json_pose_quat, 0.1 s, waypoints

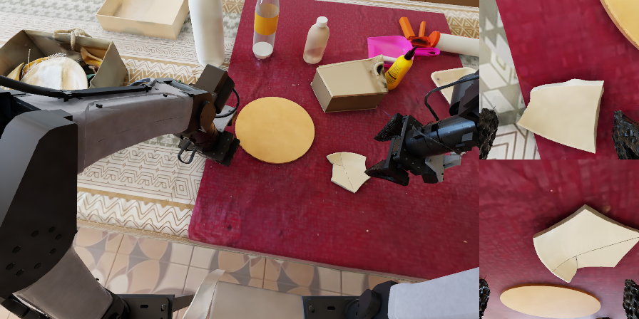R 315 -301 70, 22 34 -91, -91 42 -6, 93. L 348 62 15, 20 -9 -98, -39 -92 1, 80. Camera 54 3 551, 46 -1 -89, 1 -100 1
{"right": {"position": [0.315, -0.301, 0.070], "rotation": [0.190, -0.532, 0.821, 0.086], "gripper": 0.093}, "left": {"position": [0.348, 0.062, 0.015], "rotation": [0.025, 0.974, -0.198, 0.108], "gripper": 0.080}}

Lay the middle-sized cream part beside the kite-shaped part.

{"right": {"position": [0.315, -0.301, 0.069], "rotation": [0.188, -0.532, 0.821, 0.086], "gripper": 0.094}, "left": {"position": [0.346, 0.063, 0.011], "rotation": [0.025, 0.974, -0.199, 0.106], "gripper": 0.079}}
